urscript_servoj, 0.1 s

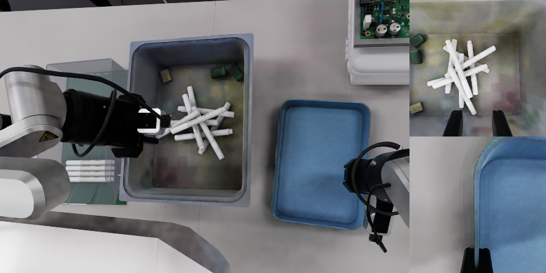R joints -2 -51 25 -95 126 -54 -72, 171 -302 24, 1 23 -97, 5 97 23, 2. L joints -32 57 -44 -123 -122 -64 -60, 235 116 172, 2 -40 -91, -100 -4 -1, 30. Camera 134 -186 856, 13 26 -96, 7 -96 -26
servoj([-0.0425, -0.8821, 0.4336, -1.6654, 2.2015, -0.9380, -1.2649]) # right
rq_move(248) # right
servoj([-0.5505, 0.9979, -0.7655, -2.1381, -2.1290, -1.1137, -1.0492]) # left
rq_move(169) # left

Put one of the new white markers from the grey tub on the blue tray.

servoj([-0.0222, -0.9127, 0.4182, -1.7300, 2.1993, -0.9613, -1.2300]) # right
rq_move(255) # right
servoj([-0.5629, 0.9782, -0.7705, -2.1193, -2.1327, -1.1222, -1.0499]) # left
rq_move(174) # left
